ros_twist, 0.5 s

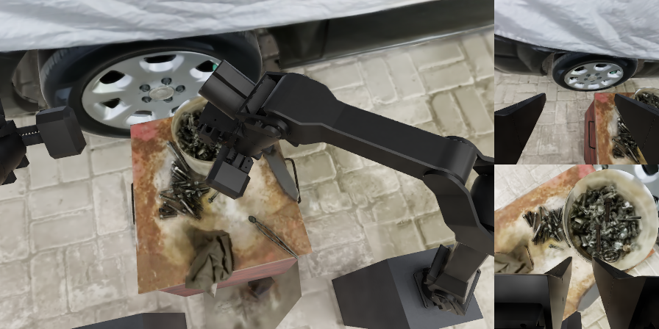R 300 16 129, 20 29 -93, 81 -58 0, 25. L 345 307 270, 75 -2 -66, -1 -100 2, 86. Camera 32 48 759, 35 -8 -93, -21 -98 0

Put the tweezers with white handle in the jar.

right_twist: {linear: {x: -0.230, y: -0.079, z: -0.094}, angular: {x: 0.09, y: -0.08, z: -0.47}}
right_gripper: {position: 0.025}
left_twist: {linear: {x: 0.000, y: 0.000, z: 0.000}, angular: {x: 0.00, y: 0.00, z: 0.00}}
left_gripper: {position: 0.086}
